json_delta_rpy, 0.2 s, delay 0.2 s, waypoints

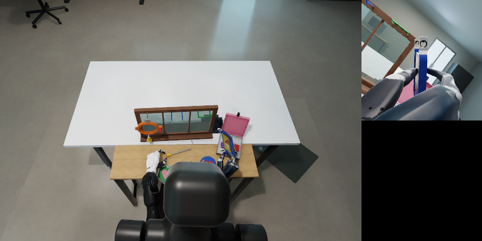R 397 -186 218, 94 10 32, -12 -79 60, 13, tips 1 94 166, 1 131 180, -12 97 120, -32 101 120, -51 103 118. L 451 137 19, 41 -57 -72, 91 34 24, 26, tips -13 110 155, -14 160 161, 5 116 106, 20 117 104, 41 119 104. Camera -81 41 1200, 56 1 -83, 3 -100 1

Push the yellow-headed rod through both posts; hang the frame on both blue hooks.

{"right": {"position": {"x": 0.6, "y": -0.8, "z": 0.2}, "rotation": {"roll": -0.2, "pitch": 0.0, "yaw": -0.1}, "grip": 0.00, "thumb": {"thumb_x": 0.2, "thumb_y": -0.8, "thumb_z": 0.4}, "index": {"index_x": 0.0, "index_y": -1.3, "index_z": -0.4}}, "left": {"position": {"x": 7.2, "y": -12.8, "z": -8.4}, "rotation": {"roll": 0.2, "pitch": -1.4, "yaw": -1.2}, "grip": 0.37, "thumb": {"thumb_x": 0.1, "thumb_y": 0.9, "thumb_z": -0.3}, "index": {"index_x": 0.0, "index_y": -0.4, "index_z": -0.1}, "middle": {"middle_x": 0.0, "middle_y": 0.0, "middle_z": -0.1}}}
